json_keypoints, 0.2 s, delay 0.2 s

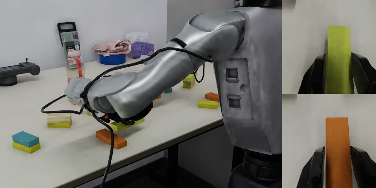R 337 9 40, -3 71 -71, 100 2 -2, 28. L 237 162 37, 2 -78 -62, -100 -4 2, 28. Camera -393 630 386, 73 -60 -34, -63 -77 0
{"right": {"points": [341.0, -76.1, 124.3, 313.2, 8.2, 40.0, 361.4, 9.4, 39.1]}, "left": {"points": [234.9, 255.8, 112.2, 213.3, 161.1, 37.8, 261.2, 162.9, 37.0]}}

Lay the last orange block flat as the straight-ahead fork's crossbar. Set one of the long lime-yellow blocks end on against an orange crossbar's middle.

{"right": {"points": [339.8, -77.1, 107.7, 326.4, 6.7, 22.3, 346.4, 7.1, 21.9]}, "left": {"points": [227.6, 246.6, 96.2, 219.3, 153.4, 20.5, 239.3, 154.0, 20.2]}}
